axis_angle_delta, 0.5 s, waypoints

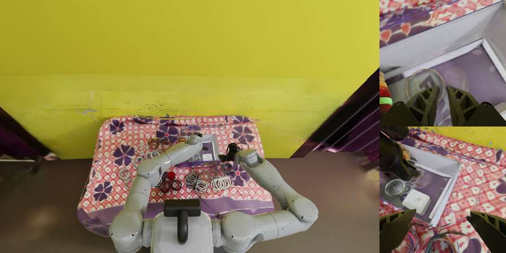R 477 -263 141, 56 32 -76, 48 -87 -1, 79. L 578 -100 35, 42 -15 -89, -34 -94 0, 10. Camera -99 -5 1279, 56 -2 -83, -1 -100 3

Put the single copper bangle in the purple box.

right position: 0.0 0.0 0.0; gripper: 7.9
left position: 0.1 7.2 8.9; rotation: -0.08 -0.13 -0.99 6.0; gripper: 2.2
